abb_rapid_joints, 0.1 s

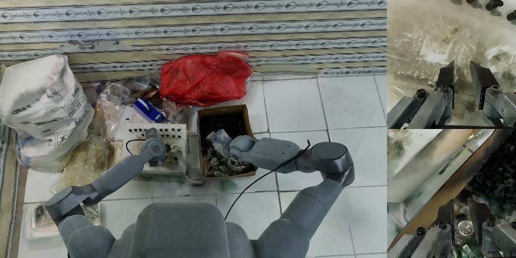R joints 7 49 -90 89 83 -18 6, 448 -94 141, 25 38 -89, 75 -66 -7, 18. L joints 35 -57 31 -91 -110 19 -66, 445 115 127, 27 -4 -96, 26 -96 11, 18. Camera 49 -18 1552, 33 0 -94, 0 -100 0
T_ROB_R: MoveAbsJ [6.8,49.4,-90.1,89.2,82.7,-18.3,6.0], vmax, fine, tool0;
T_ROB_R: g_MoveTo 17.5;
T_ROB_L: MoveAbsJ [34.8,-57.4,30.9,-90.7,-110.2,19.4,-66.0], vmax, fine, tool0;
T_ROB_L: g_MoveTo 17.8;

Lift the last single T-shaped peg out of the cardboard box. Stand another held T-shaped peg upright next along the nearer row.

T_ROB_R: MoveAbsJ [5.0,52.0,-92.4,82.4,77.0,-14.0,-0.2], vmax, fine, tool0;
T_ROB_R: g_MoveTo 17.7;
T_ROB_L: MoveAbsJ [31.4,-62.0,28.2,-84.9,-120.5,22.9,-72.9], vmax, fine, tool0;
T_ROB_L: g_MoveTo 18.3;
